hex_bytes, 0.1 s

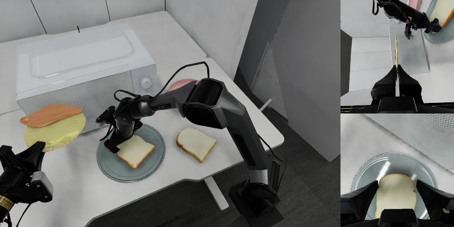R -174 694 443, -22 96 16, 56 -1 83, 99. L -325 477 282, 15 13 98, -3 99 -13, 3. Camera 727, 0 77 64, 100 0 0

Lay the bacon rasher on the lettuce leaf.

7D484276A85280578E0108298138197F881D80AFFF
